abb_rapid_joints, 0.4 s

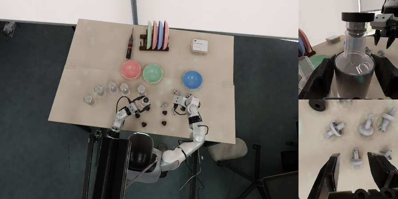R joints -77 -59 57 22 7 30 73, 348 -194 84, 12 21 -97, 98 -19 8, 42. L joints -20 19 -3 -19 -12 15 -36, 324 26 153, 62 -78 4, -77 -62 -14, 53. Camera -32 -43 1367, 29 4 -96, 15 -99 0
T_ROB_R: MoveAbsJ [-76.9,-58.9,57.0,22.2,6.8,30.5,73.0], vmax, fine, tool0;
T_ROB_R: g_MoveTo 41.8;
T_ROB_L: MoveAbsJ [-20.0,18.8,-3.1,-18.8,-12.1,14.7,-36.0], vmax, fine, tool0;
T_ROB_L: g_MoveTo 53.0;

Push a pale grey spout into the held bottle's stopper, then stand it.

T_ROB_R: MoveAbsJ [-75.3,-60.0,58.9,25.4,3.2,25.8,70.0], vmax, fine, tool0;
T_ROB_R: g_MoveTo 42.2;
T_ROB_L: MoveAbsJ [-24.5,14.0,-4.0,-8.4,-17.0,9.2,-40.4], vmax, fine, tool0;
T_ROB_L: g_MoveTo 41.8;
